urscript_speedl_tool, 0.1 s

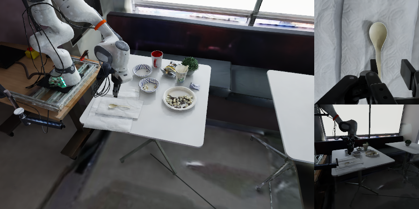R -249 853 857, -23 97 1, 8 0 100, 35. Camera 977, 0 74 67, 100 0 0

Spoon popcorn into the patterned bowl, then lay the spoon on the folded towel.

speedl(in_tool([0.000, 0.000, 0.000, 0.00, 0.00, 0.00]), a=5)
rq_move(154)
